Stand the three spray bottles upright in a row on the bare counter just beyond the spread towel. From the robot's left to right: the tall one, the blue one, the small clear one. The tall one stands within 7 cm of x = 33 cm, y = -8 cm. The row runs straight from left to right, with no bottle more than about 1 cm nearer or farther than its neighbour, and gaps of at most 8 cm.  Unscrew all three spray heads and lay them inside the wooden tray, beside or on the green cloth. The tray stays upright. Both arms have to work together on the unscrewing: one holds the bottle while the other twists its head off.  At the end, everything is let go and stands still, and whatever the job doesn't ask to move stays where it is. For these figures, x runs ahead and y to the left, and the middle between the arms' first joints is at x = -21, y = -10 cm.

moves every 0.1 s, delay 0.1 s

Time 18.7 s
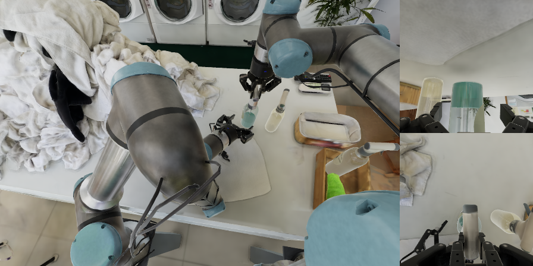C561 R540640363500600499599500487023 L535673360559544568425500566088

R497516502 L520514523
R498509501 L513509515
R499504500 L508506509
R499502500 L504503505
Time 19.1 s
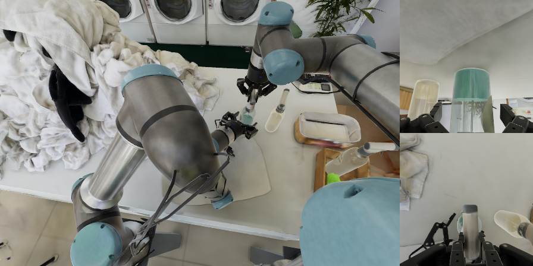C561 R539646364500600500599500484023 L540677366559544568425500566088

L502501503
hold
hold
hold
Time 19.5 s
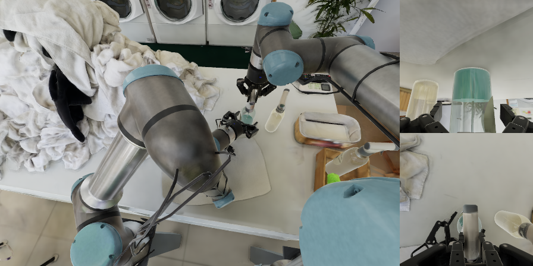C561 R539646364500600500599500484023 L541677366559544568425500566088

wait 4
L499500500
L499500500500500500460
L499500500500500500460
L499500500500500500460
hold
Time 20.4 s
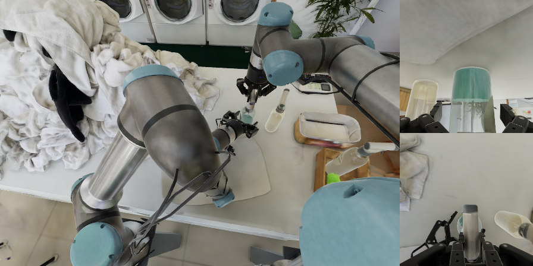C561 R539646364500600500599500484023 L541677367559544568425500566082

L499500500500500500460
L500500500500500500460
L500500500500500500460
L500500500500500500460
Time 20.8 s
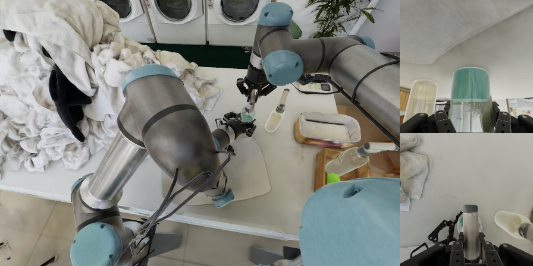C561 R539646364500600500599500484023 L541677367559544568424500565060

R500500499500492500490 L501500500500500500460
R500499499500484500490
R500499499500467500490
R500499499500454500490
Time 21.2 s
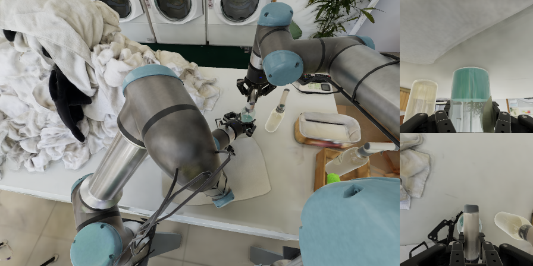C561 R539646364500600500599500490023 L541677367559544568424500566060

R500498499500442499490
R500498499500434499490
R500498500500429499490
R501498500500427500490
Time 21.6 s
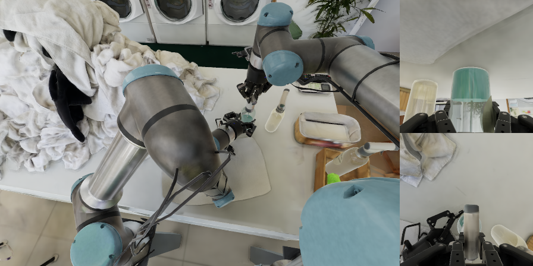C561 R539646364500600500594500533023 L541677367559544568424500566060

R501497500499426500490
R500496500499426500490
R500494501500426500490
R500492501500427500490
